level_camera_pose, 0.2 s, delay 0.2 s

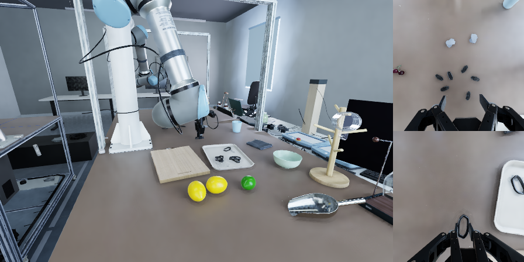R 21 421 1190, 1 100 0, 32 -1 -95, 31. L -183 267 1582, 0 100 0, 29 0 -96, 88. Camera 464, 0 31 95, 100 0 0
R505605547501600500532499405031 L454567645500600500529500404088

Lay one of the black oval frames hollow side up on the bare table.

R493606559500600500549500413000
